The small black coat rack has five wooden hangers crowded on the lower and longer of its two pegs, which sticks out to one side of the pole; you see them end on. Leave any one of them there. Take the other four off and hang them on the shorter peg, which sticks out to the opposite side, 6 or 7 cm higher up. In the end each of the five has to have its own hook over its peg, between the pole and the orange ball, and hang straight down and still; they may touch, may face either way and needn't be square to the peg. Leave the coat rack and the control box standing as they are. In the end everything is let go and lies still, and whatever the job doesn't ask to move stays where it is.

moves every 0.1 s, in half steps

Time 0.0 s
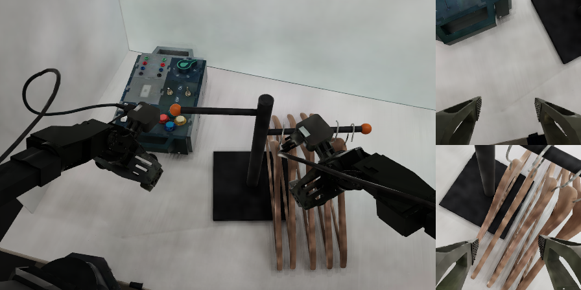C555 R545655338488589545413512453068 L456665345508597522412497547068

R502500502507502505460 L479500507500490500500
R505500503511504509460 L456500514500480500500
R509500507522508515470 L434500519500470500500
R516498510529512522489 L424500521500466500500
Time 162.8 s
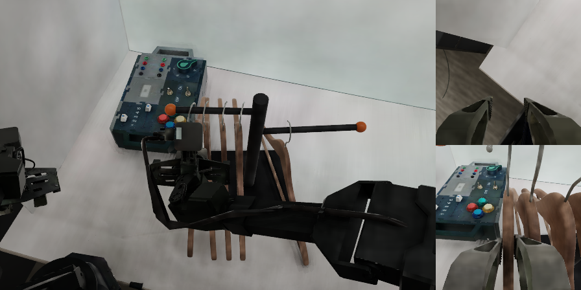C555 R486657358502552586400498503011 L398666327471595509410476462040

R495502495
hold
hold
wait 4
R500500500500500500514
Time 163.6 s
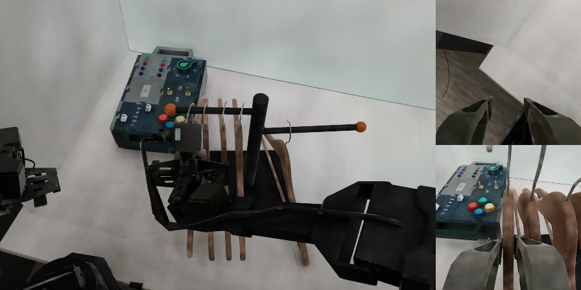C555 R486657357502552586400498503012 L398666327471595509410476462040

R500500500500502500511
R500500500500502500508
R503498504
R503496504
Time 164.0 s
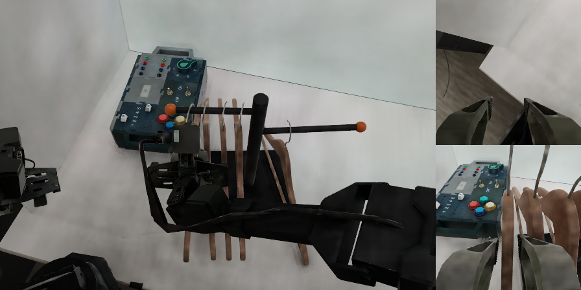C555 R485657357501552586400499503021 L398666327471595509410476462040

R503496504
R503498504
R505498503
R503492492
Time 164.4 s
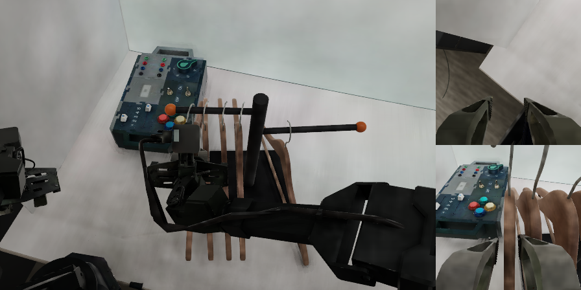C555 R485657357502552586400498503021 L398666327471595509410476462040

R503486477
R503476463
R499464448
R499460437
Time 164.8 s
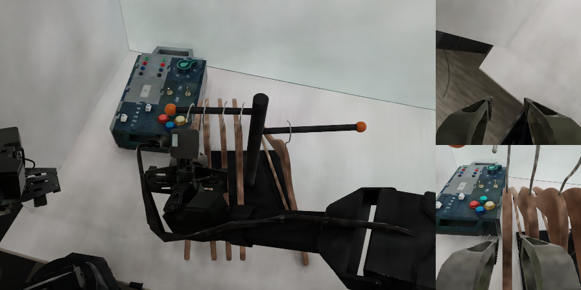C555 R485654351503552586400498504021 L398666327471595509410476462040

R501458435
R503458435
R505458435
R504470455
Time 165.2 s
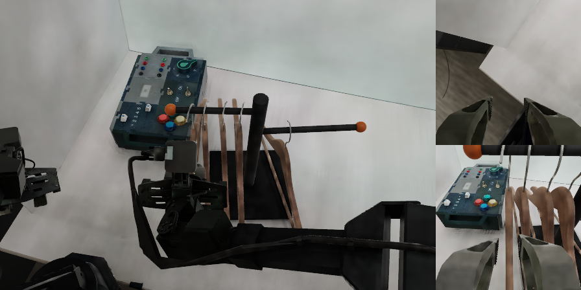C555 R484647341502551586400498504021 L398666327471595509410476462040

R505484477
R507494493
R507496495
R508496497
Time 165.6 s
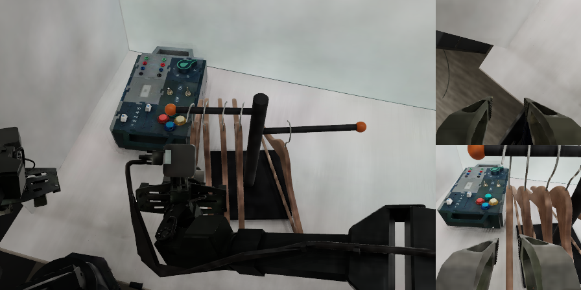C555 R485647339502551586400498504021 L398666327471595509410476462040

R508494497
R504496497
hold
hold
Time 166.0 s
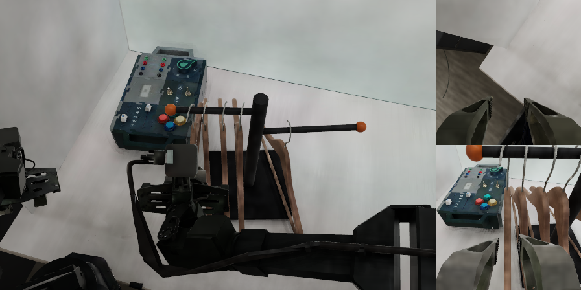C555 R485646339502551586400498504021 L398666327471595509410476462040

hold
hold
hold
hold
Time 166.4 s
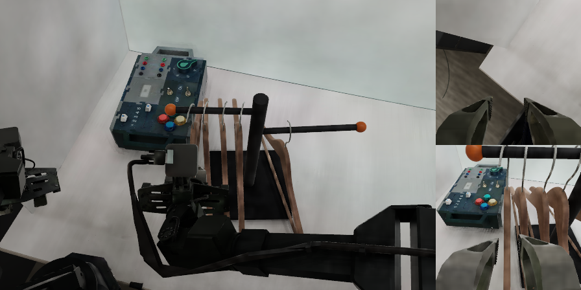C555 R485646339502551586400498504021 L398666327471595509410476462040

hold
hold
hold
hold
